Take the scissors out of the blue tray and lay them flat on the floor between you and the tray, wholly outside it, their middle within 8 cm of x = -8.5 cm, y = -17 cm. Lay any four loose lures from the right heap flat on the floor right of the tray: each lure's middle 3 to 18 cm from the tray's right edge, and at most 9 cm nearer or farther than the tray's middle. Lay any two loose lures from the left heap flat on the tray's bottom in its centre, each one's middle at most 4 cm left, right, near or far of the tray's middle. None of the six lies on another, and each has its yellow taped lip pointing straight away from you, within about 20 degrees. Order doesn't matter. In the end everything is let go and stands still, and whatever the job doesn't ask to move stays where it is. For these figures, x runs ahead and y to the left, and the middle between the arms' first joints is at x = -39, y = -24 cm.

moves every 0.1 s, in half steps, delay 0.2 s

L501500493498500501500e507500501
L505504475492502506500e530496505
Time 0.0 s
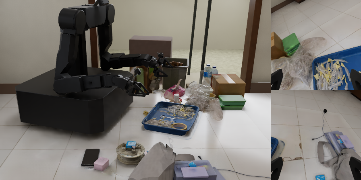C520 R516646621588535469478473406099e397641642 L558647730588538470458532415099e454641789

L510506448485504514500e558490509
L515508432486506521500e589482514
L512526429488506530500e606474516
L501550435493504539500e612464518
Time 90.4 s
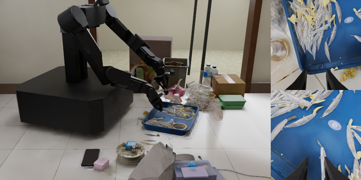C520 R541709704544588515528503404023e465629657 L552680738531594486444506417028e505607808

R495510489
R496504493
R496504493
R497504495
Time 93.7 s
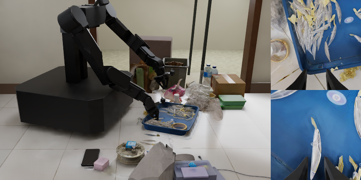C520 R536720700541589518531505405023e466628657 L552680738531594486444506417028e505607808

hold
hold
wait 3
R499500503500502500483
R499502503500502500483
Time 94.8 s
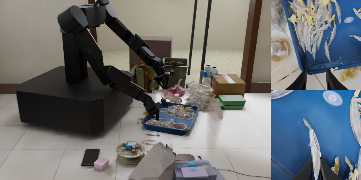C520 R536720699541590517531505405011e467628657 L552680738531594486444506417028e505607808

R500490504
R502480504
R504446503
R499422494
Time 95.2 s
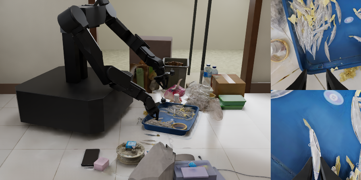C520 R536719700540590517530505405011e466628656 L552680738531594486444506417028e505607808

R502420490504498494490
R504428500504498494490
R503456505502498495490
R501482502
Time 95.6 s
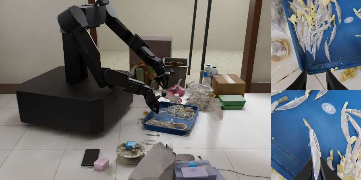C520 R536707699539590517530505405011e463629649 L552680738531594486444506417028e505607808

R496502488500500500504
R495504485500500500490
R495504485
R494506483
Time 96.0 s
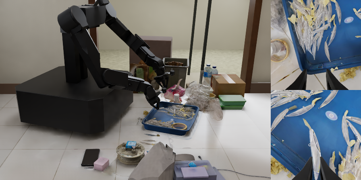C520 R537702702541589518531505405011e462629648 L552680738531594486444506417028e505607808

R496504491
hold
R501498502500500500504
R500498500500500500490
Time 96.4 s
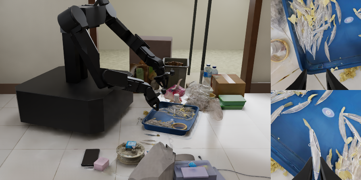C520 R536703700541590518531505405011e461629647 L552680738531594486444506417028e505607808

hold
hold
hold
hold
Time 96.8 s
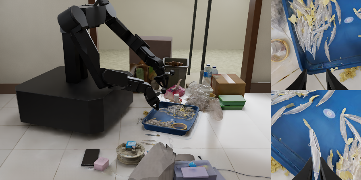C520 R536703700541589518531505405011e461630646 L552680738531594486444506417028e505607808

R494496474500508500490
R488490450498516501490
R485488411498528501504
R488484390499534498490
R494486380501536497500
R501492381502536499490
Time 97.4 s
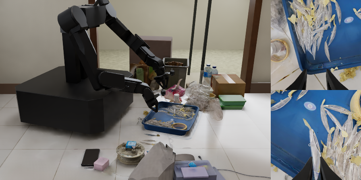C520 R534702687542590510517503402011e456631640 L552680738531594486444506417028e505607808

R506494381500536500504
R507496380499536498500
R504498377499534498490
R502504374498534501490
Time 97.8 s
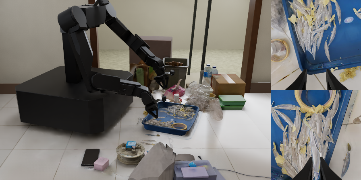C520 R534700662544590499492503400010e449631631 L552680738531594486444506417028e505607808

R500530384496542502504
R500552397496546502500
R498574447500534504490
R505580497502522504490
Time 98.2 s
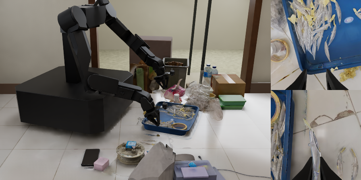C520 R533705635543589484462501408010e447630628 L552680738531594486444506417028e505607808

R506568521504512504504
R501552515503506505500
R500530500499502503490
R502518499
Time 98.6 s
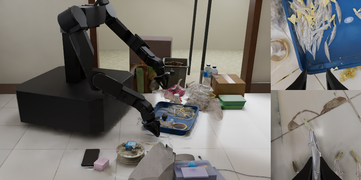C520 R533717635541589480454502411010e452631634 L552680738531594486444506417028e505607808

R508506512503502501504
R512498516
R513496518504500498490
R512498514
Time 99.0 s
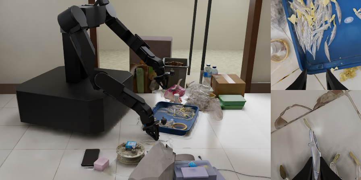C520 R532721633539590479453500412010e454630635 L552680738531594486444506417028e505607808

R512498514502500499504
R511498513
R509496513502500499490
R505498506
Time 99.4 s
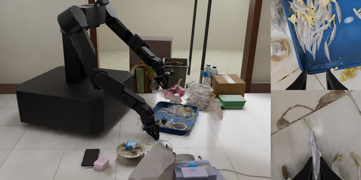C520 R533721634539590480453501412010e455630636 L552680738531594486444506417028e505607808

R503498501502500499504
hold
R503498501500500500520
R503498501500500500520
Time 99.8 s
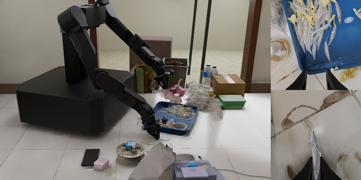C520 R533721634539590480452501412010e455630637 L552680738531594486444506417028e505607808

R503498501500500500514
hold
hold
hold
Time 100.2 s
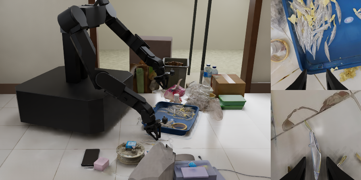C520 R534720634539590480453501412030e456630637 L552680738531594486444506417028e505607808

hold
R500492500
R500484500
R502456499500496500500
R498432492498492501500
R481418480498490501500
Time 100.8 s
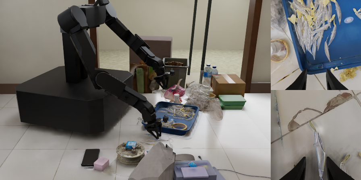C520 R535717636538591482452502412030e455630635 L552680738531594486444506417028e505607808

R471410481499488503500
R462408487500486500500
R457410490500486500500
R450414489498486501500
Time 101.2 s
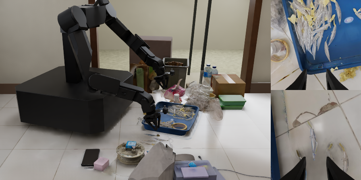C520 R531702634534593484456501410030e446629625 L552680738531594486444506417028e505607808

R449414487498486501500
R454428489501488502500
R462442490500490500500
R475472495
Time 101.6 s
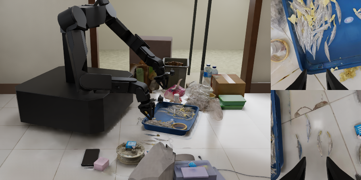C520 R522683631533594488464501407030e437625613 L552680738531594486444506417028e505607808

R483494497
R485506496
R485506496
R486506494
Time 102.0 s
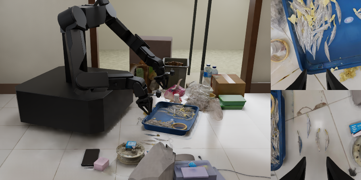C520 R520678631534593490466502406030e435623610 L552680738531594486444506417028e505607808

R486508494
R487506493
R493502495
hold
hold
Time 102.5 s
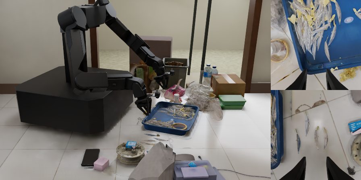C520 R519679631533594489466501406030e434623609 L552680738531594486444506417028e505607808

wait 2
L500520496499498503500
L502540490500492504500
L502574481500484509500
L499596471500482513500
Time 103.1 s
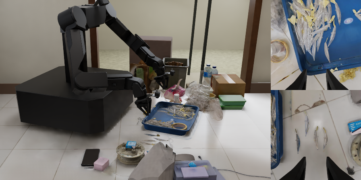C520 R518679631533594489466501406030e434623609 L553681737531594486445505416028e505609806

L497610477503480514500
L502612486504478513500
L496608493504478513496
L494600496504480513500
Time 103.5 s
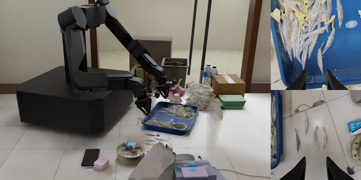C520 R518679631533594489466501406030e433623609 L553697731527596487454501411028e505616795

L491568504504488509500
L492542515504494503500
L496518513
L494514514
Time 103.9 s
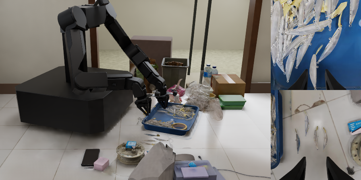C520 R518679631533594489466501406030e433623609 L552712728522597490462499408025e504622784

L492510511
L494510510
L493510508
L493510508
L494506505
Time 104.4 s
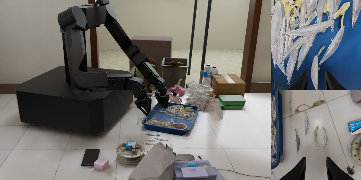C520 R518679631533594489466501406030e433623609 L552713729522597491462500407025e504622784

L498504501
hold
hold
L500498496
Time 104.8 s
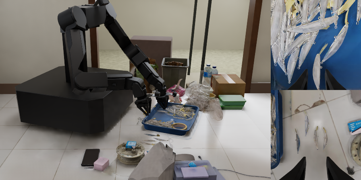C520 R518679631533594489466501406030e433623609 L552714731522597492463500407025e503623784

L500498496
L496504497
L493512499
L487520502
L483524506
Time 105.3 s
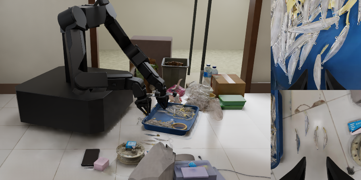C520 R518679631533594489466501406030e433623609 L552715730522597491463500407025e503623784

L484522508
L488518508
L492514506
L491512504
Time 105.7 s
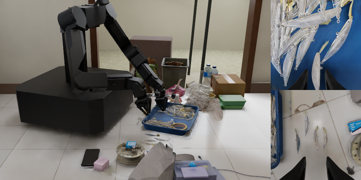C520 R518679631533594489466501406030e433623609 L550718731522597491463500407025e502624783

L492510502
L492508502
L494504501
L496504502
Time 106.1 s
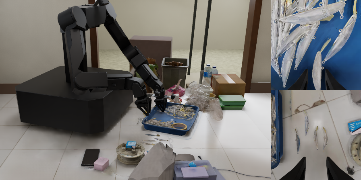C520 R518679631533594489466501406030e433623609 L549719731522597491463500407025e501625783

L496502500
L496502502
hold
hold
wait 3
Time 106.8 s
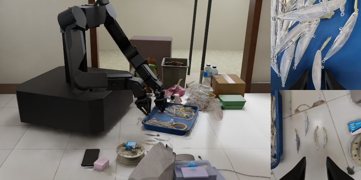C520 R518679631533594489466501406030e433623609 L548720732522597491463500407025e501625783

L499500498500500500482
L500500500500500500482
L499500498500500500493
L499500498500500500495
L499500498500500500495
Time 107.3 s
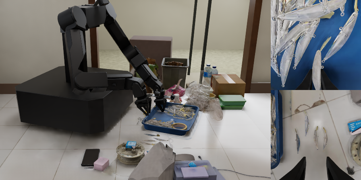C520 R518679631533594489466501406030e433623609 L548720732521597491463500407012e501625783

L499500498500500500495
L499490498
L499482498
L502460499
L508440503
L515454513
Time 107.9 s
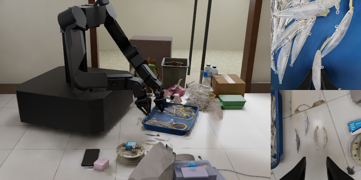C520 R518679631533594489466501406030e433623609 L547718730520598491463499407012e501625783

L513478513
L510492511
L507494510
L508496512
